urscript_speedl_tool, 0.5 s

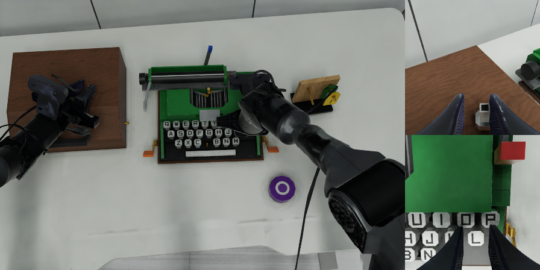R 99 883 368, -1 98 21, 100 0 4, 20. L -245 820 429, 40 39 83, 90 1 -43, 20. Camera 946, 0 93 37, 100 0 0

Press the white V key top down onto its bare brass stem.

speedl(in_tool([0.000, 0.000, 0.000, 0.00, 0.00, 0.00]), a=5) # right
rq_move(208) # right
speedl(in_tool([0.001, 0.000, -0.001, 0.00, 0.00, 0.00]), a=5) # left
rq_move(202) # left
